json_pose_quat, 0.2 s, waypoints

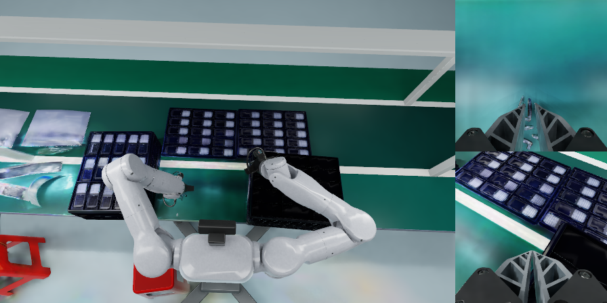R 418 -135 279, 53 29 -80, 48 -88 0, 0. L 366 215 13, 30 0 -95, -2 -100 0, 9. Camera -80 -26 1338, 46 1 -89, 3 -100 1
{"right": {"position": [0.418, -0.135, 0.279], "rotation": [0.078, -0.919, -0.236, -0.307], "gripper": 0.000}, "left": {"position": [0.366, 0.215, 0.013], "rotation": [0.001, 0.989, -0.009, 0.151], "gripper": 0.009}}

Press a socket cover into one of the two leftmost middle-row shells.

{"right": {"rotation": [0.077, -0.919, -0.236, -0.307]}, "left": {"position": [0.367, 0.214, 0.012], "gripper": 0.008}}
